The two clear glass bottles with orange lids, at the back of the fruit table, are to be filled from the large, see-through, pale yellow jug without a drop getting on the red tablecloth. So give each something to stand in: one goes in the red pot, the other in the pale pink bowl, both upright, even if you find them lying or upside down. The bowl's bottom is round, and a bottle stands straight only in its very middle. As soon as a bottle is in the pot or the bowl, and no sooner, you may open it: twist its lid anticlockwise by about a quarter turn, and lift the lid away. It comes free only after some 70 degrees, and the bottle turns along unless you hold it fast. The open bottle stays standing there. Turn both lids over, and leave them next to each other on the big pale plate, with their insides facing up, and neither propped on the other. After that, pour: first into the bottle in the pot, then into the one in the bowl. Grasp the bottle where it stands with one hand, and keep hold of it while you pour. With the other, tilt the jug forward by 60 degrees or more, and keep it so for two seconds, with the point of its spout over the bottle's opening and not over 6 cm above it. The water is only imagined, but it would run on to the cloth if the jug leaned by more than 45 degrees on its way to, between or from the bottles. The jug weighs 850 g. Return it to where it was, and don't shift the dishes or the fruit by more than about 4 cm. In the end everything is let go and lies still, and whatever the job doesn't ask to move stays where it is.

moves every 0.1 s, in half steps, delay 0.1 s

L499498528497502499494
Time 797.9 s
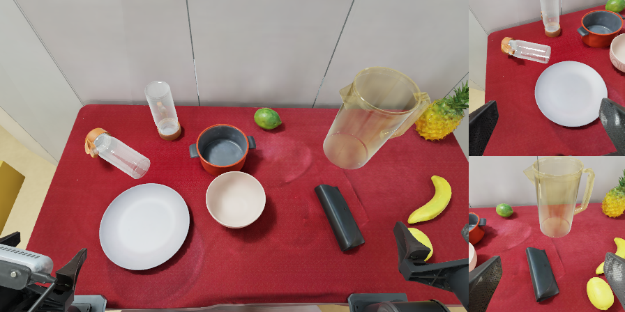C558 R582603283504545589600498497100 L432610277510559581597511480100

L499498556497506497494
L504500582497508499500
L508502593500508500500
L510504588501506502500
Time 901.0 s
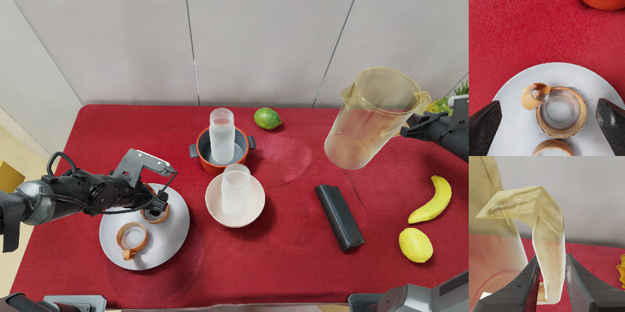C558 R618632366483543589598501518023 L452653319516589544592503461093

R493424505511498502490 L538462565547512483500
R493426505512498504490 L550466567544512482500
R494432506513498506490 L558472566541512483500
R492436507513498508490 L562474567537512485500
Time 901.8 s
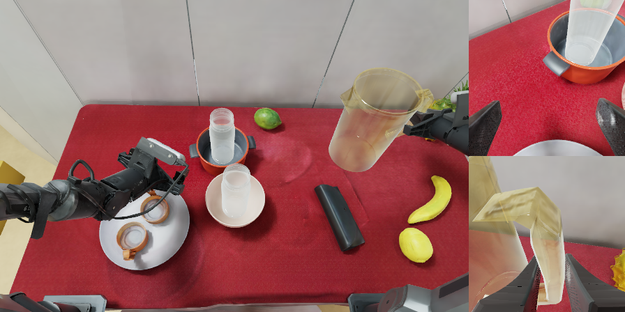C558 R619629366484545588598498519022 L466646336534562571588506452093

R492444507514500510490 L559472545525506482500
R490450508513500512490 L560472542525506482500
R488460509511500513490 L559474538524506483500
R492472507509500512490 L553474534521504482500
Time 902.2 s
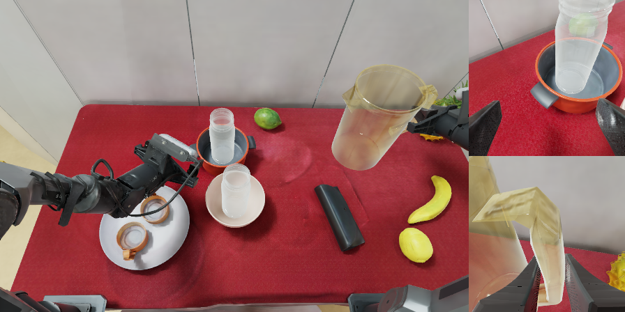C558 R619625366483543589598497520022 L475645343542549576586505449093

R496486506505502507490 L546476528519504482500
L542478523517502483500
R503504501 L537480519514502486500
R502506499 L531480516510502488500
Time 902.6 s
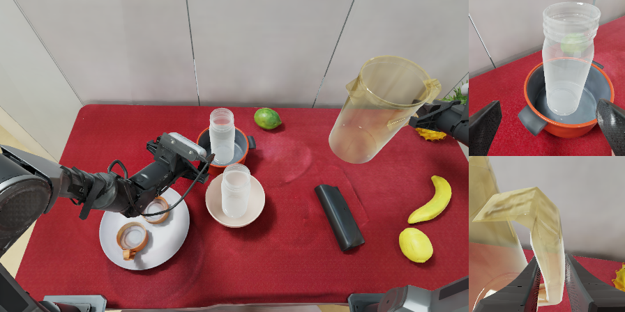C558 R618621367481539590598501520022 L482643346547540579585504447093

R502506499 L522482513509500490500
R502506499 L521482511509500488500
R502506499 L523484511509500488500
R499504498 L524482513509502488500
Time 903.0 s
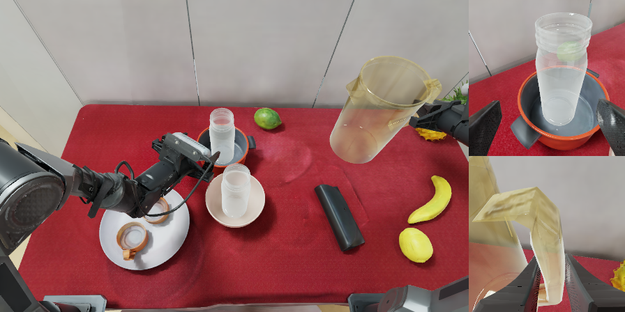C558 R618622367482539590598500519022 L485643347549535580585503447093

L524482513509502490500
L519484510505500492500
L515486505504500494500
L510488505502500495500
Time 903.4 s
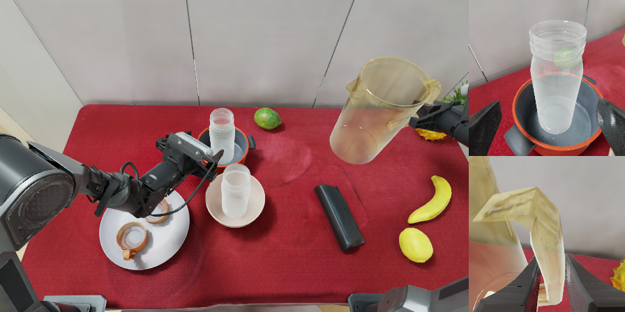C558 R618622367482539590598500519022 L487642348551532580584502446093

L506488506
L506488506
L506488506
L506490506
L503492503
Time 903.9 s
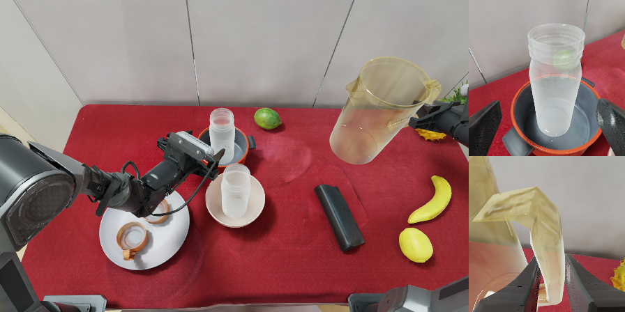C558 R618622367482540590598500519022 L488641349551531580584501446093

L501496502
hold
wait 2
R475492503499500496490 L510506511502504499500
R453484504497498492490 L520512520502510499500
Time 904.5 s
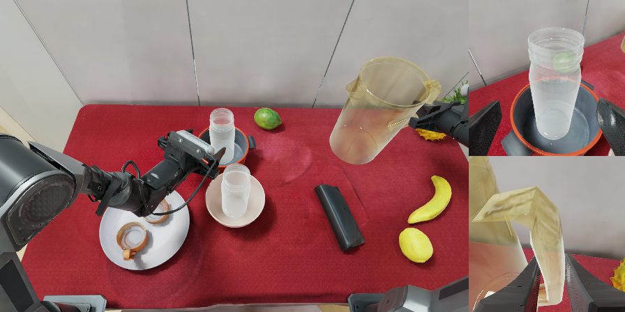C558 R618622366483540590598500519022 L488641349551530581584501446093

R428478507495498487490 L530518530500514500500
R415474507496496484490 L532522531500518500500
R427476505497498486490 L526522525498514501500
R430478502498498484490 L521526524497512503500
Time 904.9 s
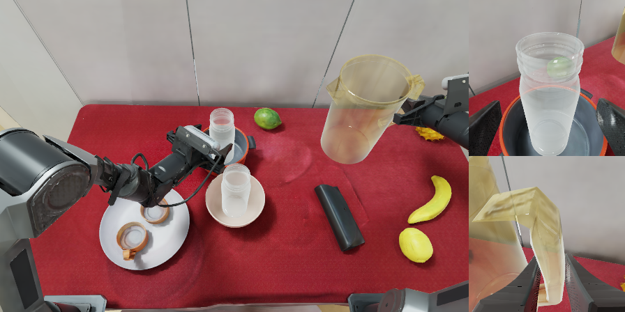C558 R607619367483543589597494521022 L493642354557527577580500441093

R432478501497500480490 L520526525497508503500
R443480501497500480490 L517524524497506503500
R439478501497498475490 L513522519498504505500
R434474500499498473490 L512520517498504505500
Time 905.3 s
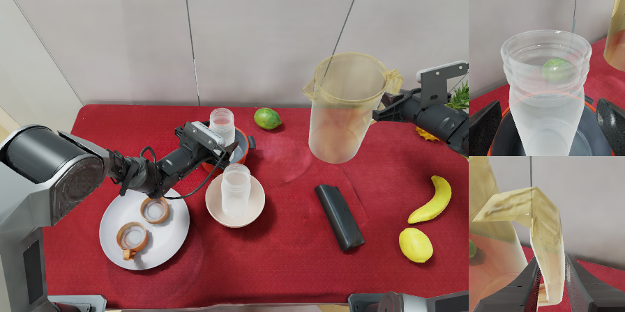C558 R594616367485545588596486524022 L497645358561527575578500437093

R443476501499500475490 L509518514498502505500
R440474505501498472490 L505516509497502503500
R438472505502498470490 L501514504
R449472506504498469490 L501512502495502504500
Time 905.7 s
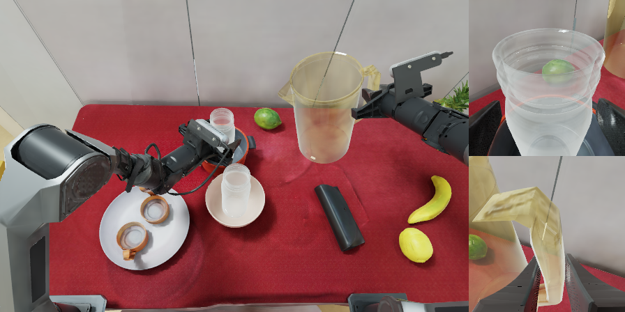C558 R582613367487548587594477527022 L499646360561526575578500437093

R448464508506498468490 L500512500498502505500
R445456513509498465490 L499512498
R461456514507498468490 L497510497
R456452514510498469490 L497510499498502505460
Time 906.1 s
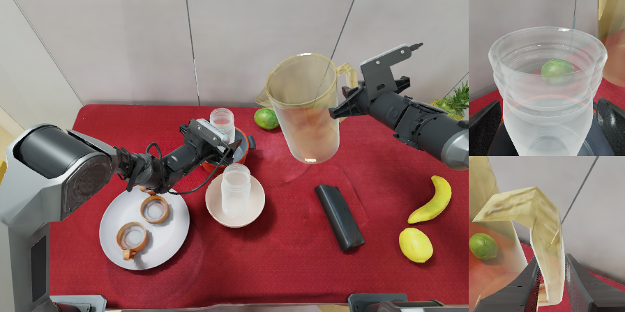C558 R569611368489549586590468529022 L499646361561527574577500437093

R454452513510496469490 L497508499498502505460
R462454514510498469490 L497506499499500503472
R464458513510498469490 L498502501498500501490
R472464512509498471490 L498502501498500501490
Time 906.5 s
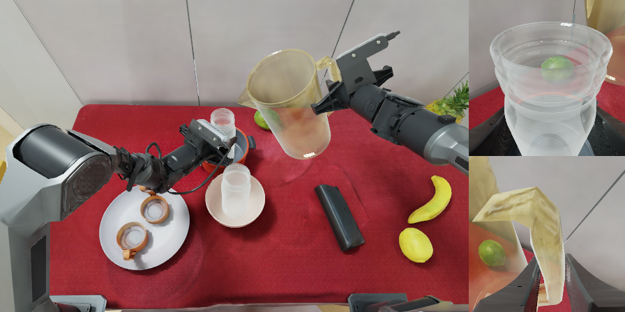C558 R559606368490548587587461531022 L499647360561528574577500436063

R479470514507500472490 L499502498500500500490
R486476514507500472490
R492478513507500472490
R503480514508500474490
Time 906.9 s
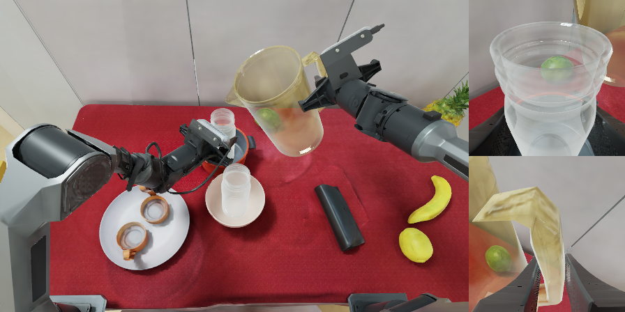C558 R553604368491547588585459532022 L499647360561528574577500436063

R505478513508500474490
R505476513508500474490
R503474514509500473490
R501474515508498476490
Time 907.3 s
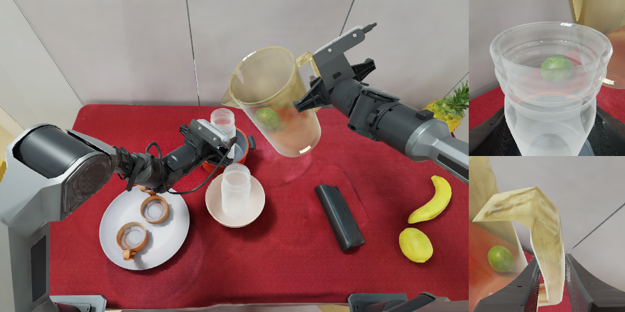C558 R550604368491548587584457532022 L499647360561528574577500436063

R500476513508498476490
R505476513508498476490
R511478513508500476490
R516480514508500476490
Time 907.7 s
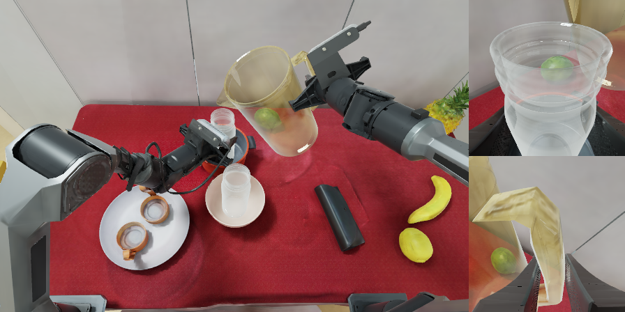C558 R548603368490548587584457533022 L499647360561528574577500436063

R518480515508502476490
R518480515508500476490
R518478515508500476490
R517480511507500478490
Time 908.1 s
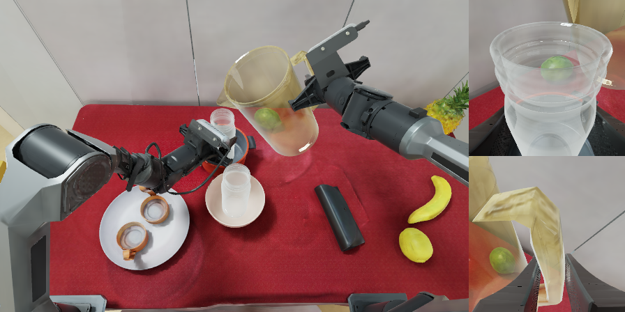C558 R548603369492547588583455532022 L499647360561528574577500436063

R512486509507500483490
R506494504503500490490
hold
hold
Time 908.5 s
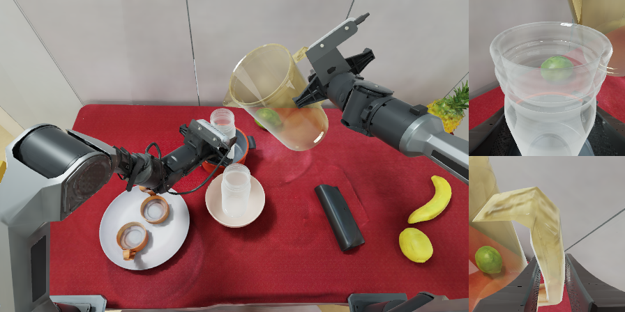C558 R550600370496545589579447531022 L499647360561528574577500436063

hold
hold
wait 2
R499494498501500497490
R497486497505502496490
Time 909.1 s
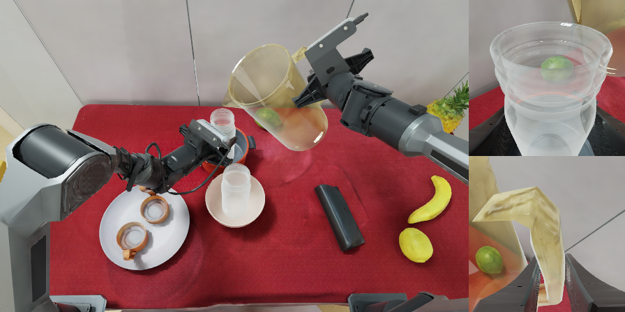C558 R550600370496545589579447531022 L499647360561528574577500436063

R492472496506502487490
R489458498507502478490
R485446499508502469490
R484446497508502463490
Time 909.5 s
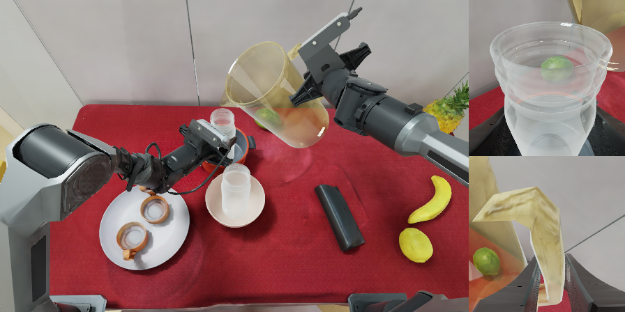C558 R547596370498543590575441530022 L499647360561528574577500436063

R482450496505504462490
R481456494505504460490
R479460495505502460490
R480460497505502460490
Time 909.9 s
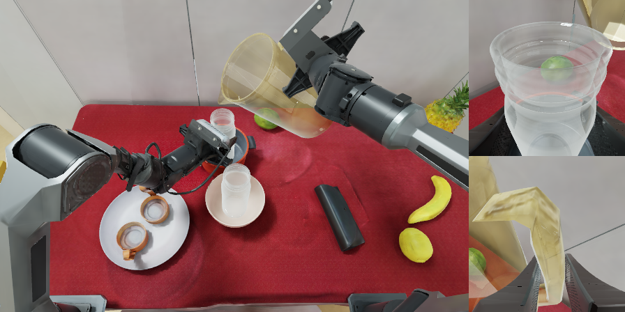C558 R542588369506540592565429527022 L499647360561528574577500436063

R478462497507500459490
R476462498506502457490
R475462496506502457490
R475460496507500455490
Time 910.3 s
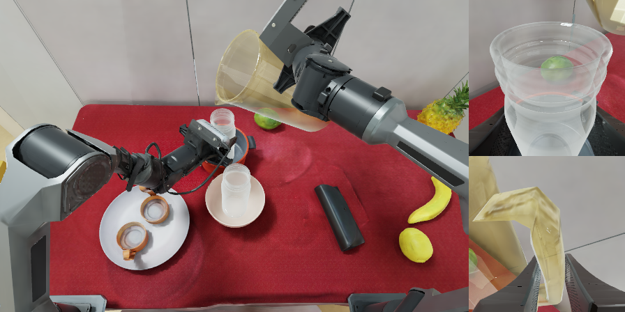C558 R536582368512537592555420525022 L499647360561528574577500436063

R484468497508500459490
R492474501507500461490
R503482503506500468490
R510486505505500473490
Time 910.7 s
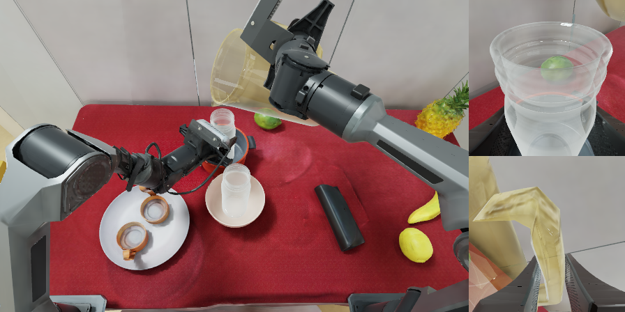C558 R531578367515535593546415524022 L499647360561528574577500436063

R514488503504500475490
R512490504504500477490
R512490504504500477490
R512492504504500477490
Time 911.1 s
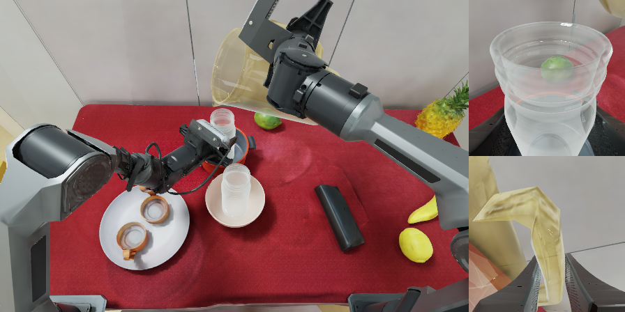C558 R531578368516534593545414524022 L499647360561528574577500436063

R512492504503500480490
R510494503503500484490
R504498501501500491490
hold
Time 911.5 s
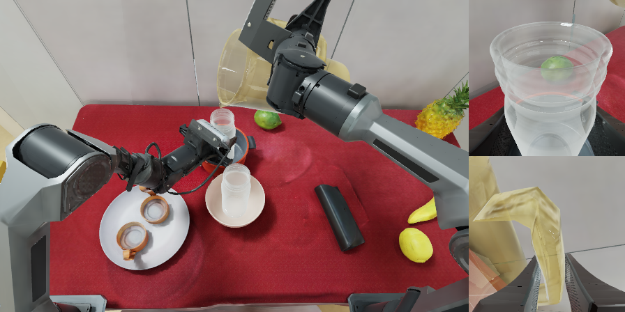C558 R532576368517531594537410523022 L499647360561528574577500436063

R502504499
R500506500
hold
hold
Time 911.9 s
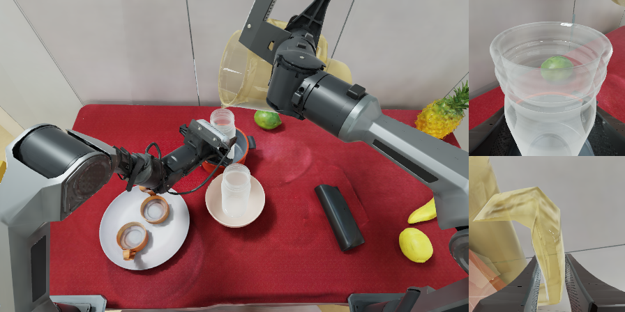C558 R532577368518531593536410523022 L499647360561528574577500436063

hold
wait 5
R511508502501500508490
R522516503499502515490
R535526502496500525490
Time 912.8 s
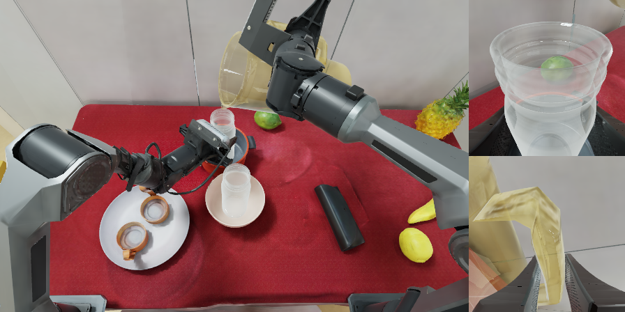C558 R533578368518532593537410523022 L499647360561528574577500436063

R544524503497500533490
R545526501497498539490
R543530501497498544490
R538536499495498546490
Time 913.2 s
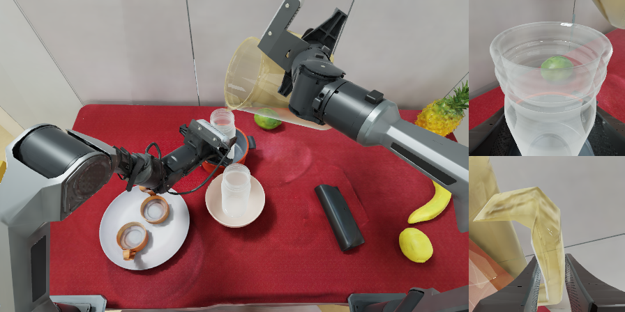C558 R540585369515536592548416525022 L499647360561528574577500436063

R533540499494500549490
R529540498495500551490
R525538499496500553490
R523536492496500555490
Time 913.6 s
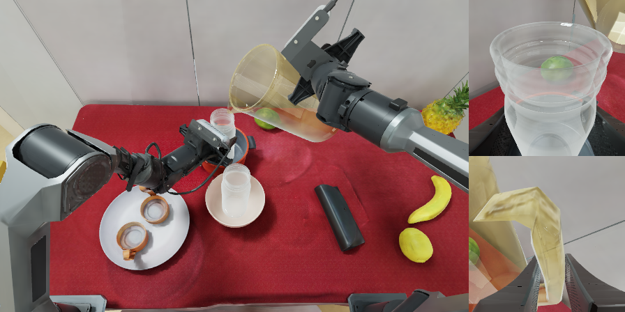C558 R547594369507542590562427529022 L499647360561528574577500436063

R521532486496502555490
R522518462497504550490 L500500500500500500538
R524506442495506546490 L500500500498500501538
R521492424497506539490 L501500502500500500527
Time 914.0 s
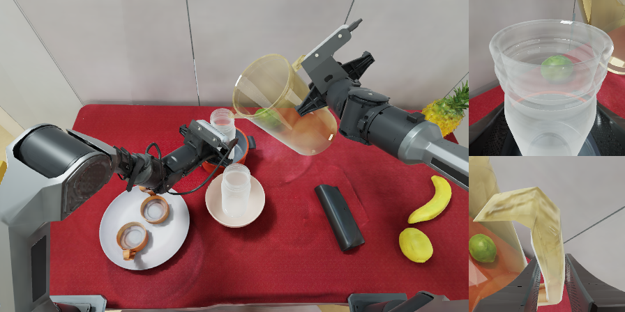C558 R552602366499546589573440532022 L499647360561529574577500436082

R516484415498504535490 L501496502500500500507
R510482433499506532490 L503494501
R506486430498504529490 L493488492
R504490424498504524490 L483484483502498499500
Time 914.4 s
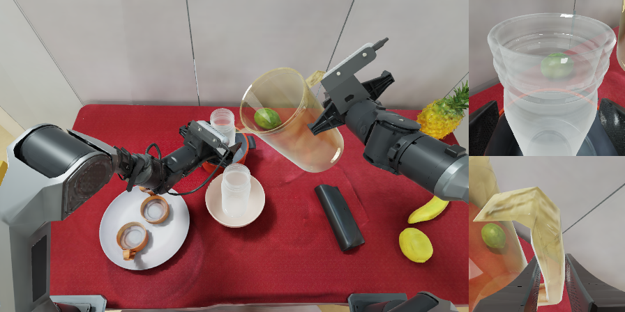C558 R556602354497547588576444532022 L499648360561530573577500436099

R501492432499504522490 L482482481
R499494428500502519490 L471470468504494499500
R501494421500500517490 L459458457504490499500
R499492439500500519490 L466460465506490498500
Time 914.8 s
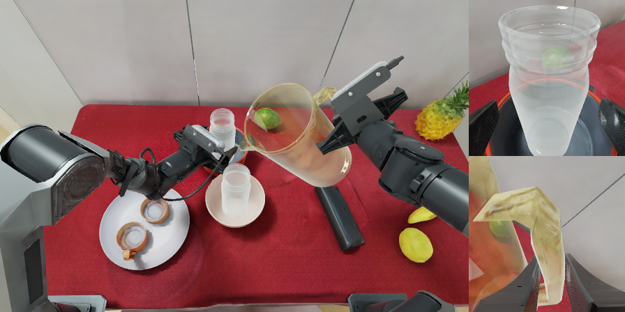C558 R558601342495546589575443534022 L494648355559532574578500438099

R498494454500502519490 L463460462504490501495
R496496465499502520490 L460458455505492502495
R493496469499502520490 L459458451505494502500
R491496480499502520490 L455464446502500506500
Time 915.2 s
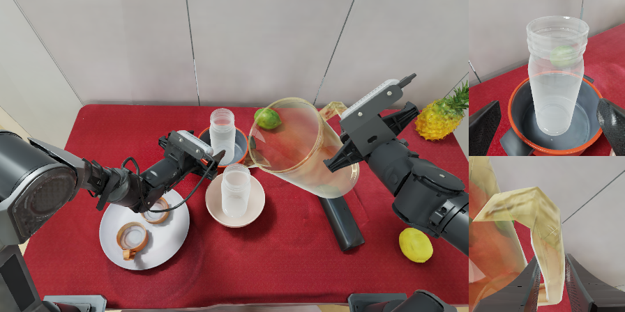C558 R559600334494544589573440534022 L487643348554533578582502443094

R490498489497504522490 L453468440502504510500
R490498495497504522490 L457472441500506511500
R488496496497504522490 L467482431498512511500
R489496498497504522490 L476486422498516511500
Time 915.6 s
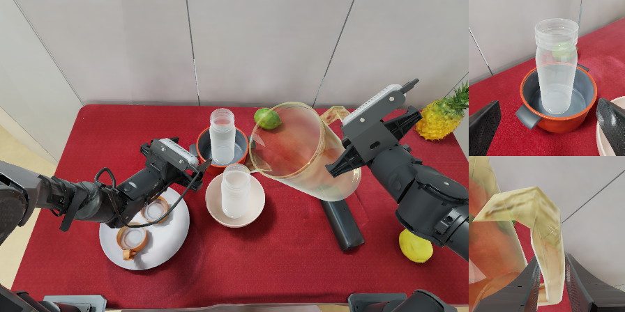C558 R559601333494544590572440534022 L479638339552536577582505442094

R489494498497504522490 L484488427500516511500
R490496497497504520490 L502496423498520507500
R491494499497502516490 L516500420496522506500
R492494501500500511490 L520502427495520504500
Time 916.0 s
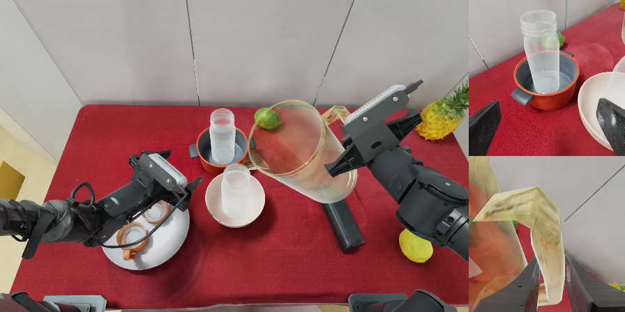C558 R559601332493545589576445533022 L476637327556540572576508436094

R492494501502500506490 L540498428497522497500
R494494502 L550494433497520492500
R498496501 L549488446498516490500
L549490465500510487500
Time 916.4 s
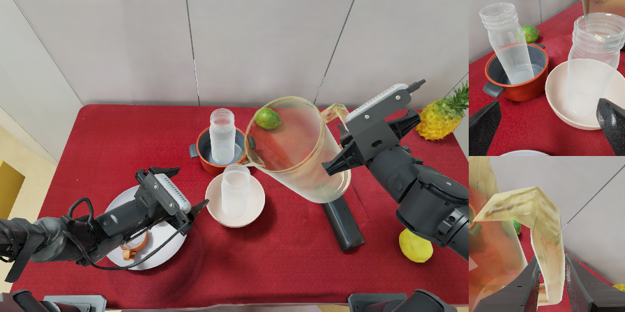C558 R558600332491544589579448533022 L482638315564543564568507427094

L546494479499506485500
L543500484498504488500
L538502488498502488500
L533498492498502490500
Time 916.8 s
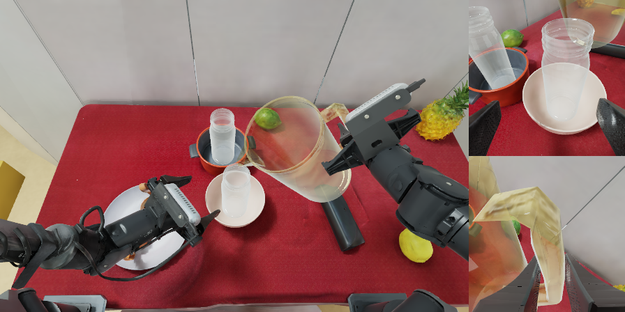C558 R558600332491544589578448533022 L489639310569541560565503424094

L529496498500500489500
L527496503501500491500
L527496503501500491500
L527496503501500491500
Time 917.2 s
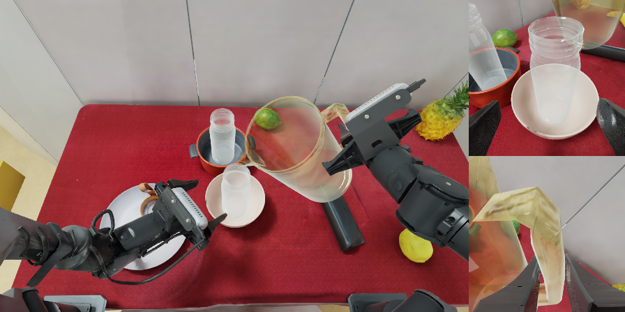C558 R558600332492544589578447533022 L492640309570540559564501423094

L526496501502500493500
L520494503500498494500
L517492505500498494500
L510492505
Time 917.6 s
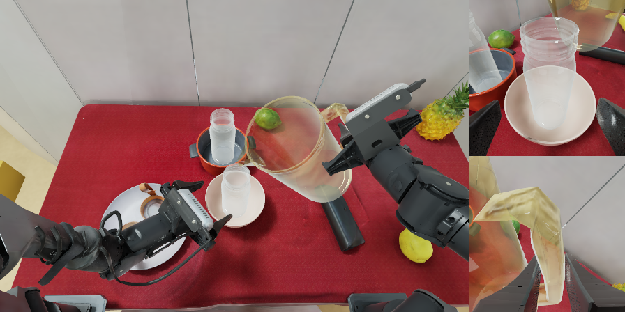C558 R558600332492544589579448533022 L495641309570539560565500424094

L510494503
L509494501
L507492502
L507492502
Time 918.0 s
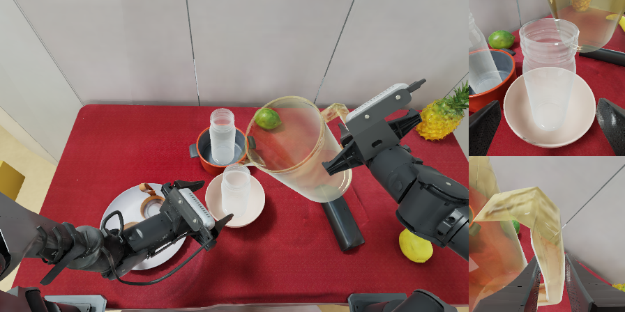C558 R558600332492544589579448533022 L495641309570539560565500424094

L505494502
L503496501
hold
hold
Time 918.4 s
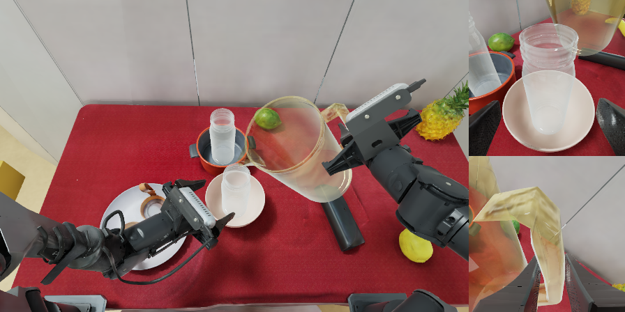C558 R558600332492544589579448533022 L496640310571537560565499424094

hold
hold
L512508509
L521514518
L533522526
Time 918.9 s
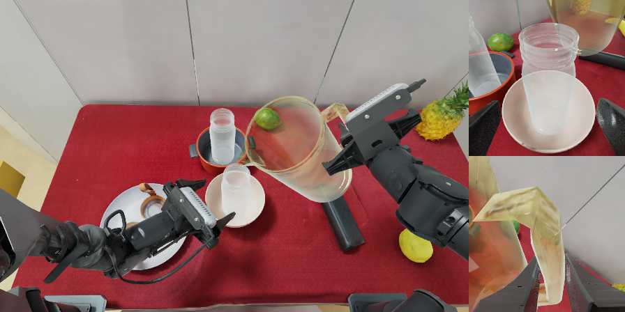C558 R558600332492544589579448533022 L497641310571538560565499424094

L541526532
L542526534
L542524534
L534518528
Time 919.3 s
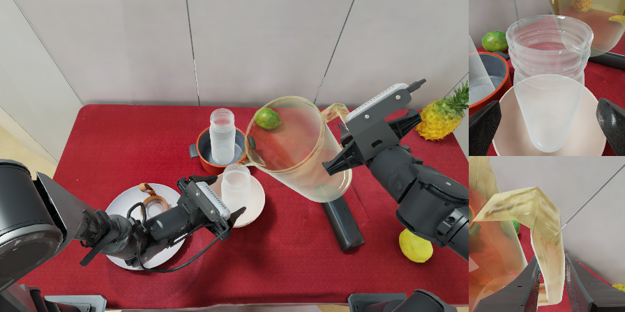C558 R558600332492544589579448533022 L503645315571538560565499424094

L527512522
L517508513
L511506507
L503506503
